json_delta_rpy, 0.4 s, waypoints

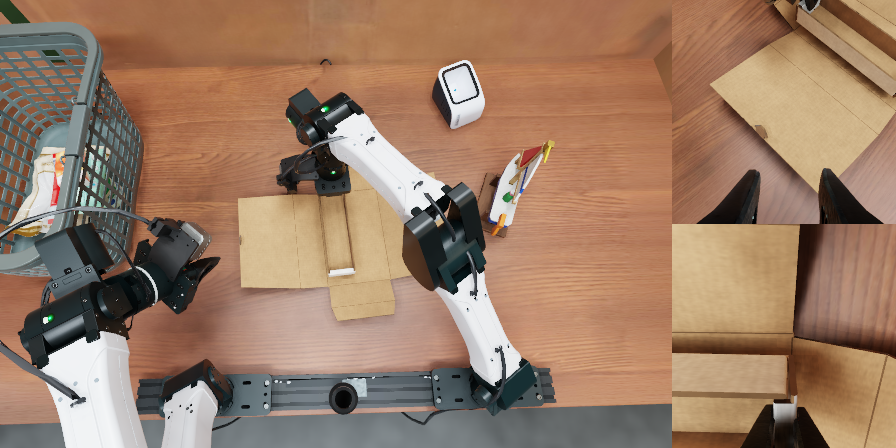R 400 32 52, 2 2 -100, 100 10 3, 9. L 216 235 191, 54 -46 -70, -65 -76 0, 27. Camera 60 30 793, 33 -1 -95, -3 -100 0

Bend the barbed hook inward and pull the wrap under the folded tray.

{"right": {"position": {"x": -6.1, "y": -3.8, "z": -22.0}, "rotation": {"roll": -0.6, "pitch": 1.0, "yaw": -0.4}, "grip": 0.05}, "left": {"position": {"x": -0.5, "y": -0.3, "z": -0.2}, "rotation": {"roll": 0.1, "pitch": 0.5, "yaw": 0.2}, "grip": 0.29}}
